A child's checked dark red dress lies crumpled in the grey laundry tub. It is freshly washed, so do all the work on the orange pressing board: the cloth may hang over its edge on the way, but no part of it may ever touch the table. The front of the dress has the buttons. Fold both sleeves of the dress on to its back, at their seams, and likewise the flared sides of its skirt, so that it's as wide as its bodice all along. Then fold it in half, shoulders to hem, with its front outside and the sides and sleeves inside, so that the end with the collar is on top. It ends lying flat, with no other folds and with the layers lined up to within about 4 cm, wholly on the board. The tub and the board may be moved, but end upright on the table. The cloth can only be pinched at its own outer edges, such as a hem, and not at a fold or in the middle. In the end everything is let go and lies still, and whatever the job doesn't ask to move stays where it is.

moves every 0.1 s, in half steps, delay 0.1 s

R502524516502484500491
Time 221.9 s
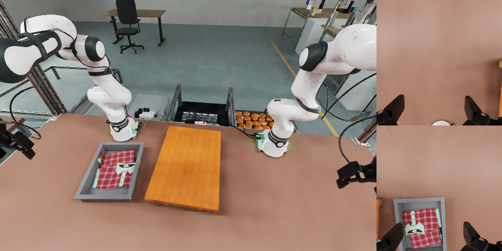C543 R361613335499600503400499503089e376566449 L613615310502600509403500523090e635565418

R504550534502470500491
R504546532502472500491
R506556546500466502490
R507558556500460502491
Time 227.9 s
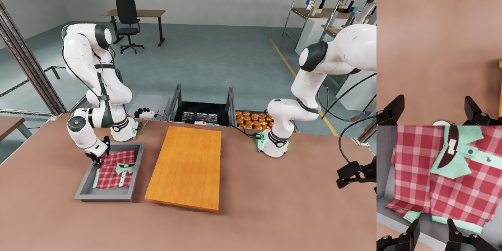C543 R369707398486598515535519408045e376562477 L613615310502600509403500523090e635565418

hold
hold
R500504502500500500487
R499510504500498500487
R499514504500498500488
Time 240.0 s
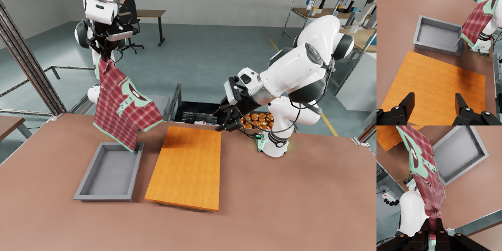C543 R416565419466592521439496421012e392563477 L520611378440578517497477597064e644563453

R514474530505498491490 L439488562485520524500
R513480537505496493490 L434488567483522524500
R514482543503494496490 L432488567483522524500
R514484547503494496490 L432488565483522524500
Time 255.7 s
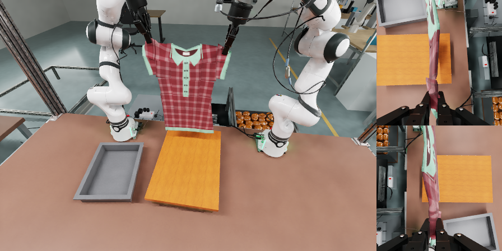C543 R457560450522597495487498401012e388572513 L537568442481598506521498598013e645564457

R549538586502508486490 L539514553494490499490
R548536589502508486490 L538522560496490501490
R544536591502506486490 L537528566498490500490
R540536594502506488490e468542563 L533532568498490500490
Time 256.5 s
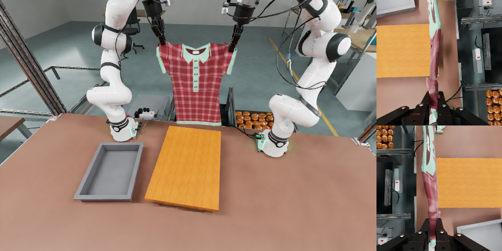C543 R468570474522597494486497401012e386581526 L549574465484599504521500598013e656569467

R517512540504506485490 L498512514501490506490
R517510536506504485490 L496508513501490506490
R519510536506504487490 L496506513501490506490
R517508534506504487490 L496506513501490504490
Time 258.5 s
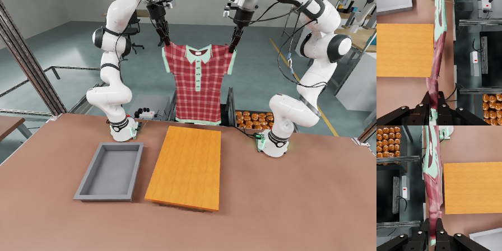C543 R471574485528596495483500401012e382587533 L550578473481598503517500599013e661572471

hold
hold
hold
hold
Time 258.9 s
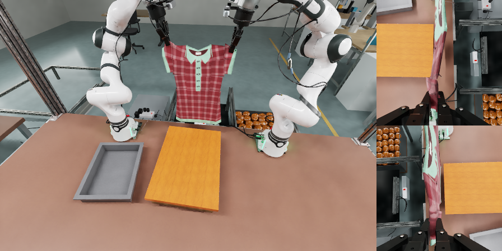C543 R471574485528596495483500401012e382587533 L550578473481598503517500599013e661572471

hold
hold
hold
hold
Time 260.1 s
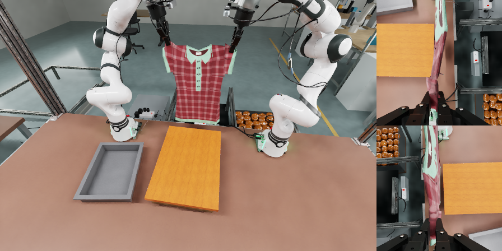C543 R472574484528596494483499402012e382587533 L550578472481598503517500599013e662572471

hold
hold
hold
hold
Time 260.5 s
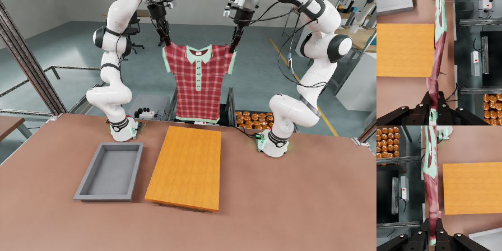C543 R472574484528596495483500402012e382587533 L550578472481598503517500599013e662572471

hold
hold
hold
hold
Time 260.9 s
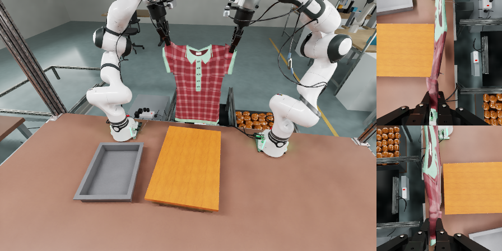C543 R472574484528596495483500401012e382586533 L550578472481598503517500599013e662572471

hold
hold
hold
hold
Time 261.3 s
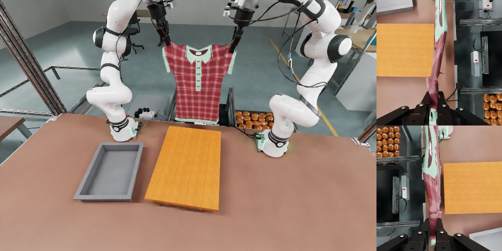C543 R472574484528596495483500401012e382586533 L550578472481598503517500599013e662572471

hold
hold
hold
hold
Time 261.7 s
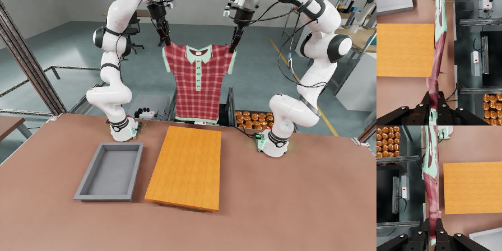C543 R472574484528596495483500401012e382586533 L550578472481598503517500599013e662572471

hold
hold
hold
hold
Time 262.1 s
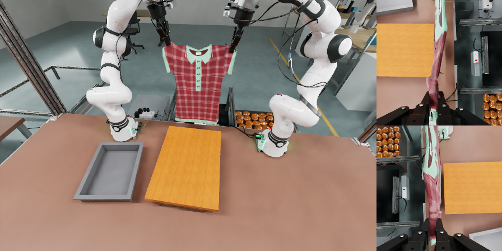C543 R472574484528596495483500401012e382586533 L550578472481598503517500599013e662572471

hold
hold
hold
hold
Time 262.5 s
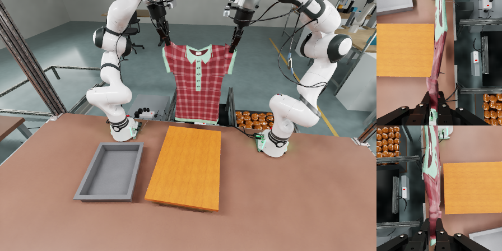C543 R472574484528596495483500401012e382586533 L550578472481598503517500599013e662572471

hold
hold
hold
hold
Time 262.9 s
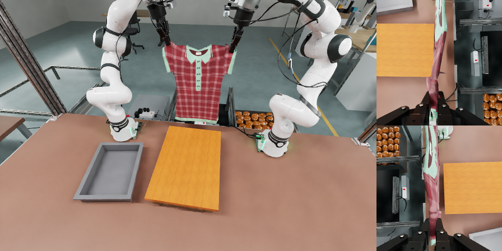C543 R472574484528596495483500401012e382586533 L550578472481598503517500599013e662571471

hold
hold
hold
hold
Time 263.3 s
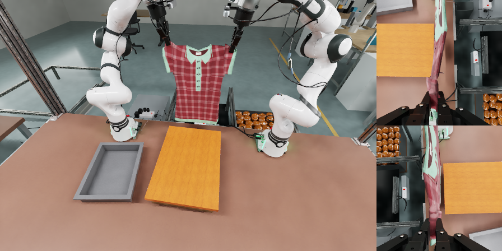C543 R472574484528596495483500401012e382586533 L550578472481598503517500599013e662571471

hold
hold
hold
hold
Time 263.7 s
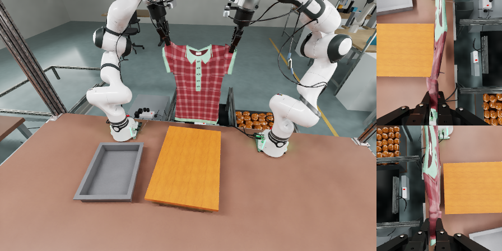C543 R472574484528596495483500401012e382586533 L550578472481598503517500599013e662571471

hold
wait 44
R499520504 L499524504
R499540508500500502490 L499548508500498502490
R500560512 L500570514
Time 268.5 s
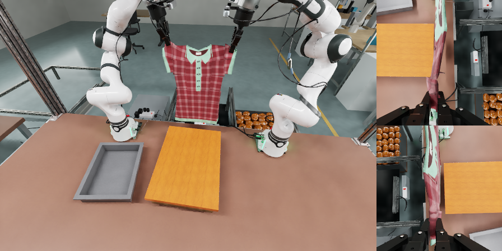C543 R471575485527596496483501401012e382587533 L550579473482598503517500599013e662572471

R504572514498500502490 L500586516501498506490
R505574507 L504590512501498508490
R506572501496500501490 L507588505500496512490
R503558479 L506572483502496512490
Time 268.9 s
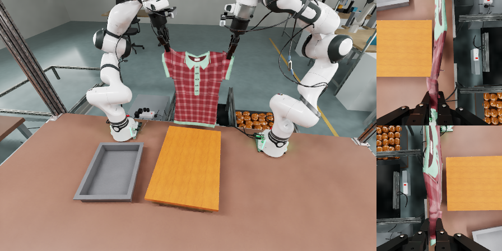C543 R470585486524597497484501401012e380591537 L549589474484599503518500598013e665573471

R503546459 L503558461502496512490
R500532437 L501544441501498510490
R496524424 L496534426503498510490
R491518412 L495528416503498510490
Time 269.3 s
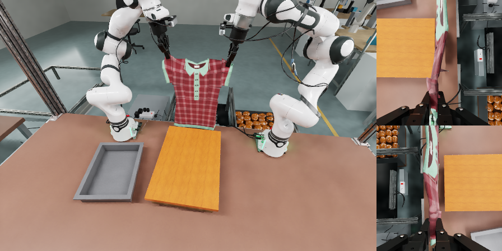C543 R470591480525597498485502401012e379593539 L548596468483598503517500598013e668575473

R486514407 L494526410501498510490
R485512403e510480485 L494524406499498508490
R487512403e511474478 L492524408497498506490
R490512405 L492526408497498506490
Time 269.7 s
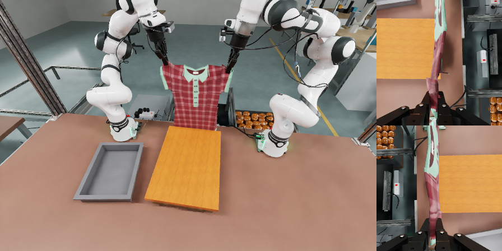C543 R468594468526596496484501401012e380592538 L546599456481598504517499599013e667574472

R490512407 L488528411497498506490
R490512405 L486530411
R490514405 L486532409
R488514405 L484532409
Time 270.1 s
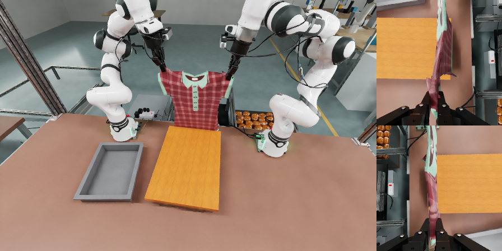C543 R466598456526596497484501401012e381589535 L545602444480598503516500599013e666573471

R488516405 L484532409
R488522405 L484538409
R488528405 L486544411
R488536405 L486552411
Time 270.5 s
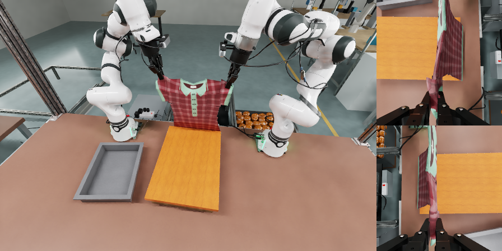C543 R464602444527596497484501401012e383586532 L543606431480598503516500599013e663571469

R488540405 L488556411
R488548409 L489564415
R489554415e512476470 L492568420
R492564424e511480476 L493576430
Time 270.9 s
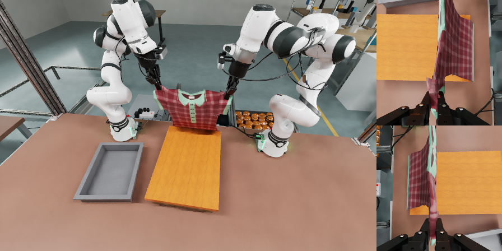C543 R462610432527596497484502401012e385584530 L540615419480598503516500599013e660569466

R493572432 L496582436
R496576438498500502490 L498584440500500502490
R496576438 L498586440
R500554452 L500566450
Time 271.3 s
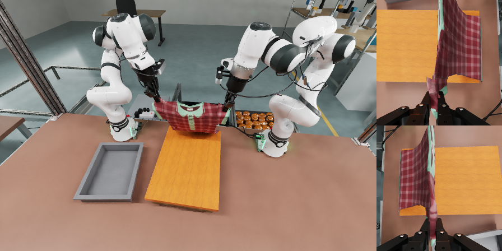C543 R460623423527596497484501401012e386582527 L539626412481598504517499599013e658568464

R502552449502502500490 L499564448502498504490
R503554443504502499490 L499564444504498503490
R505546445 L499558446
R506554439506500497490 L497564442504498501490
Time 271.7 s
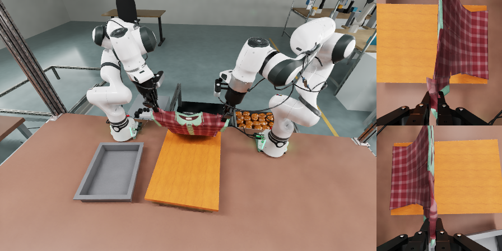C543 R458632417526597498483502401012e387580525 L538636405482598506517497599013e654566461

R510556436507500495490 L494570440506500501490
R513548442507500495490 L497562448
R512552438507500495490 L497564442506498503490
R514554434509500495490 L494566438506498503490
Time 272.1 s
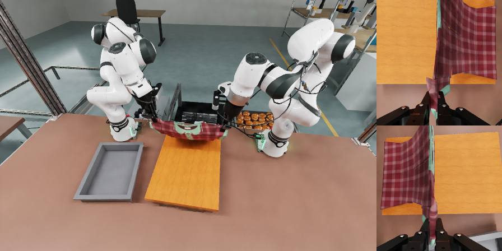C543 R456642410526597501484505401012e389576519 L537645398483598510517493598013e649564456

R514544440507500493490e517460427 L497556444504498503490
R516548435509500493490e515458415 L494560440506498503490
R515550431509500493490 L492562439506498503490
R516544435507500493490 L493554444506498503490
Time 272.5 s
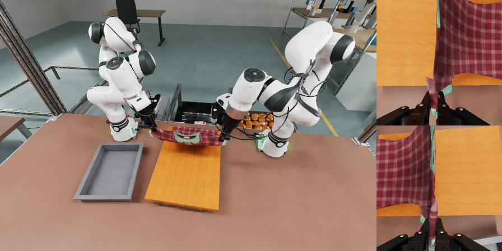C543 R456651403527596504484509402012e390571510 L535654391484598513517490598013e643563449

R513548430509502495490 L490556439506498503490
R513552426509502495490 L488556435508498503490
R513542432507500495490 L486546439506498503490
R513544428509500495490 L486550435508498503490
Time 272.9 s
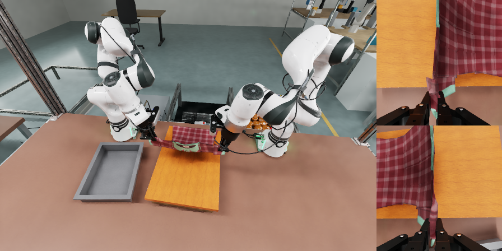C543 R455660396528596508483513402012e391567499 L535663384485597516517486598013e637562442

R514544422509500495490 L483554432508496503490
R515536426507500495490 L486546437506496503490
R512540418512498496490 L483548434510496503490
R511542412516498496490 L483548430514498502490
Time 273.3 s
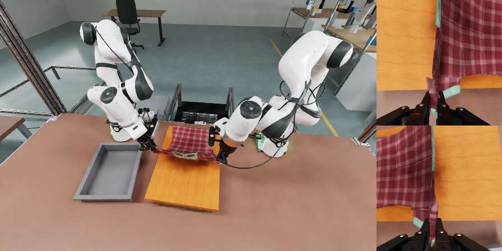C543 R454669389530595512483518403011e392564485 L533672376486597520517482597013e629563433

R511534416514498496490 L483540434514498502490
R515538409515498494490 L483544432516498502490
R514542405517500494490 L483546430520498501490
R513536414515500494490 L484536440518496502490
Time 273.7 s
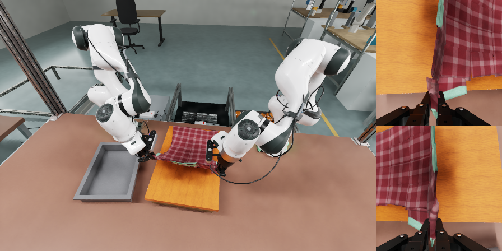C543 R453676381530593519484525404011e390563468 L531680367488596526517476596013e621566422

R512538408519502491490 L481538434521496503490
R512540402521502493490 L479540430525496503490
R511530412519504493490 L482530438521496505490
R508532408529506492490 L479532434531496504490
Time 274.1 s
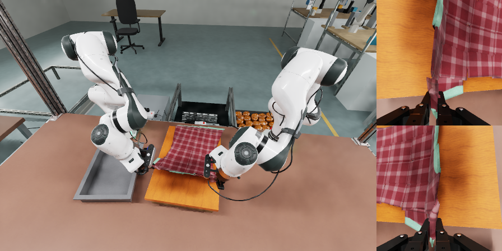C543 R452684372532591527486533406011e386566449 L530688359490593535516467593013e614572411

R504532409537506491490 L478532436536496501490
R503522417533506494490 L479522446533496502490
R503522415535506493490 L476520443533496504490
R504520421535506493490 L475516449533496504490
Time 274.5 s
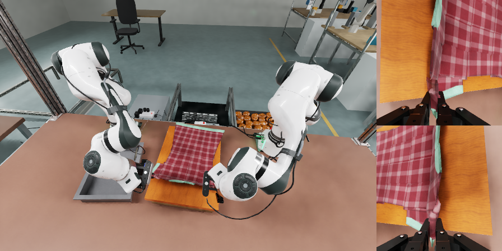C543 R452690364535585541487547413012e382575431 L529694352493587549514452587013e608582398

R505514427534504496490 L478510452533494504490
R504508435526504497490 L478502458527494505490
R504506441522504499490 L479500462523494505490
R503502447520504499490 L480494468521494505490
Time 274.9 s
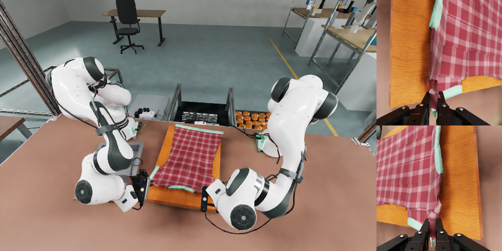C543 R451694358538577552489560420012e380584418 L529698347495580560513441580013e603592388

R502496451518504500490 L480488472519494506490
R500496454518504500490 L480486472519494506490
R498498454516504500490 L482486472517492506490
R496500454516504502490 L483488474517492506490
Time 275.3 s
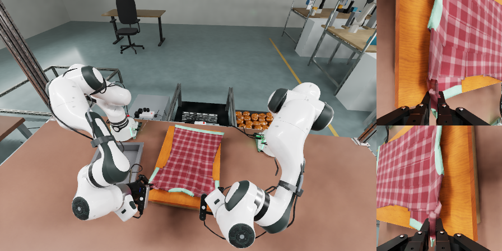C543 R452695355539571558490566426012e379591411 L528699344496575566513435574013e601601382

R496500454516504502490 L483488474517492504490
R497498460512504502490 L481486480513492504490
R497496464506504501490 L482484484509490505490
R498494470504504503490 L482482488507490505490
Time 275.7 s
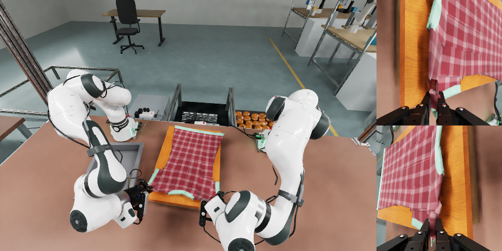C543 R452696353539568562491570430012e379597407 L528700342497571570513431571013e600607379

R495490474 L485482492505490505490
R495486476 L487482494505490505490
R495488476 L487482494505490505490
R495490478 L489484493502492504490
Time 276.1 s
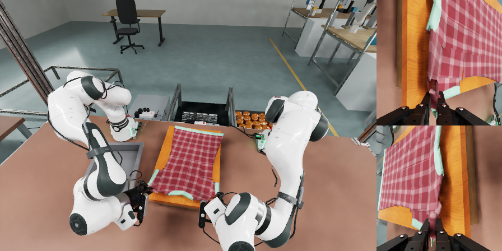C543 R451696351539568563489571430012e379598406 L527699341495570571512430570013e600608378

R498494484 L493488495502494502490
R501498492 L494492499
L496496502
L499498504
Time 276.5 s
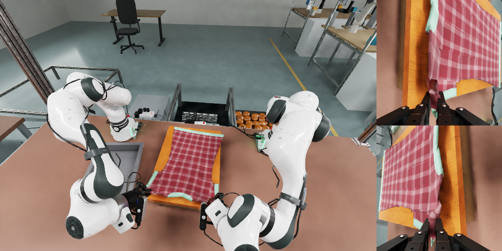C543 R451695349539568563488571431012e379600405 L526697341492570571511429570013e600608378

R502498504
R500496502
hold
hold
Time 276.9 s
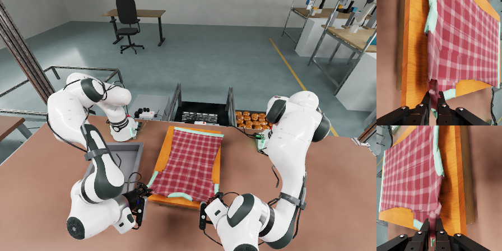C543 R451695349539567563488571431012e379600405 L526697341492569572511429570013e600608378

R496498501
R496498502
R496498502
hold
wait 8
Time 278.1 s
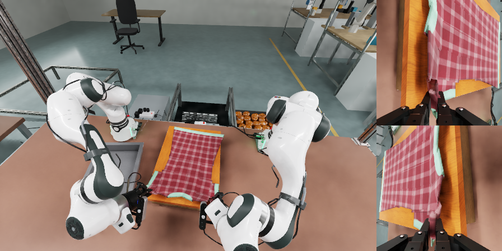C543 R451695349539567563488571431012e379600405 L526697341492569572511429570013e600608378

hold
hold
hold
hold
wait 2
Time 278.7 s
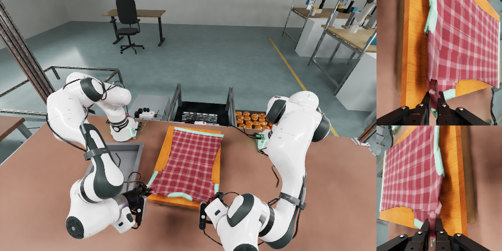C543 R451695350539567563488571431012e379600405 L526697341492569572511429570013e600608378

hold
hold
R502502498498500498514 L500500500500500500514
hold
R502502498
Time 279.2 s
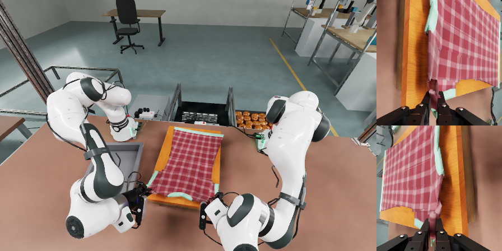C543 R451695350539567563488571431018e379600405 L526697341492569572511429570021e600608378

R502502498498500498496 L500500500500500500494
R502500498500500498490 L500500500500500500488
R502500500500500498490 L500500500500500500489
hold
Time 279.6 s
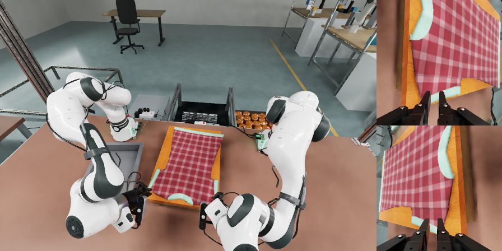C543 R451695349539568562488571431015e379599405 L526697341492569572511429570015e600608378

hold
hold
hold
hold
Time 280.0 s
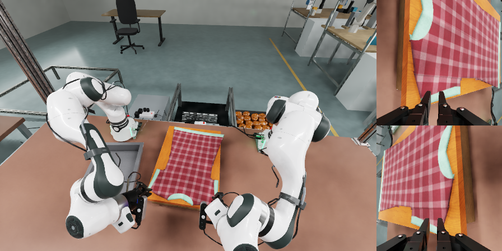C543 R451695349539568562488571430015e379599405 L526697341492569572511429570015e600608378

hold
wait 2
R502500500500500500515 L500500500500500500515
R502500500500500500515 L500500500500500500515
R502500500500500500515 L500500500500500500515
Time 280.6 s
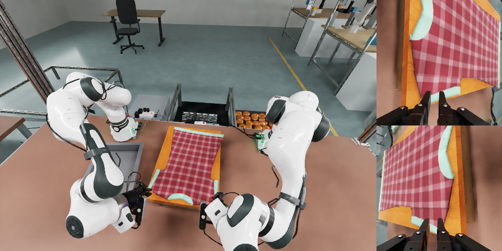C543 R451695349539568562488571430027e379599405 L526697341492569572511429570029e600608378

hold
hold
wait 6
R490474481 L503474479
R477448463 L507446459
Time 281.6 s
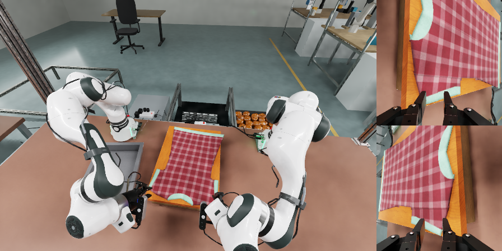C543 R451695349539568562488571430030e379599406 L526697341492569572511429570030e600608378

R479436480496500502500 L511436472494502501500
R483434506493500505500 L511440493488502502500
R494446545489500509507 L516454532484502502507
R506454578487500512507 L524458563480504501507
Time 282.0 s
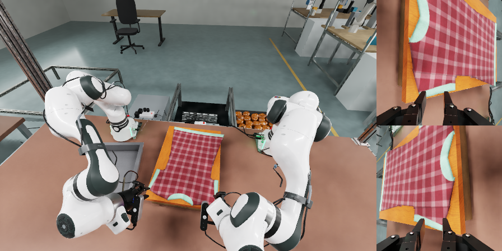C543 R450687347539570559488568427030e379595409 L526689338492571570512431571030e601604380

R511462597486500514509 L531460587478504499509
R510466606484500514500 L539460600476506499500
R506470606482500514505 L546464605474506499505
R503474602482502514500 L550470604474506499500
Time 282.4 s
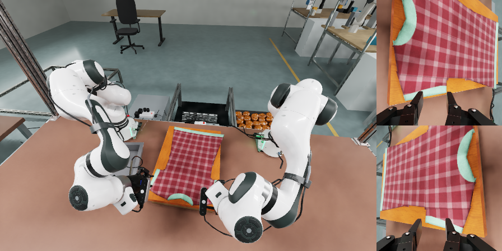C543 R454681360534576554486562422039e381582421 L526683348492577563512437577039e605591389

R503478598481502512506 L552478604474508499505
R502480596481502512500 L552482602474508499500
R504484594481502512500 L549488601474508499500
R504486592481502510500 L549492599476506499500
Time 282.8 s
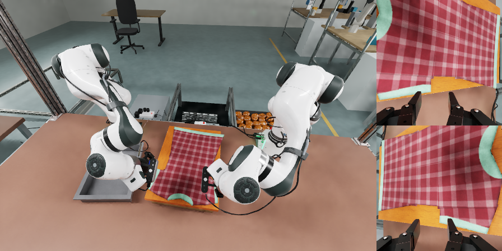C543 R457679374530583548483554418045e385572437 L529680362493583556513445583044e611577403

R508488590481502510500 L549496597476506499500
R508490590481502510500 L548498593476504499500
R512492589481500510500 L546500591474504499500
R514492589481500510500 L544502591473504497500
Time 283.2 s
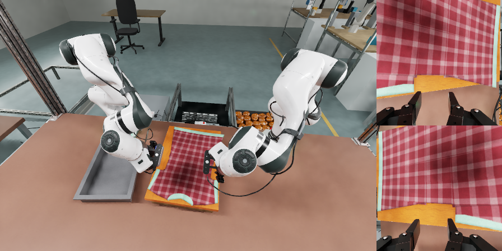C543 R459679388526587542480547414045e388566453 L532679375494587549516452586044e617570415

R517492587481500510500 L544502591473504497500
R519492586479500511500 L544502591473504497500
R519490586479502511500 L545504587473504497500
R521490586479502511500 L545504585474502499500
